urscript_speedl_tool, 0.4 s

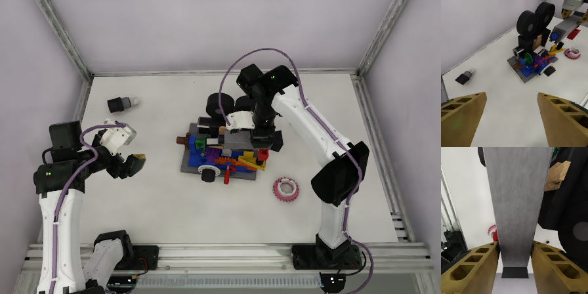R 95 753 461, -7 100 2, -3 -2 100, 42. L -254 696 396, 47 63 63, 74 12 -67, 76. Camera 966, -2 87 49, 100 2 0

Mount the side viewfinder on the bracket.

speedl(in_tool([0.002, -0.001, 0.000, 0.00, 0.00, 0.00]), a=5) # right
rq_move(255) # right
speedl(in_tool([0.046, 0.057, -0.017, -0.07, 0.17, 0.26]), a=5) # left
rq_move(49) # left
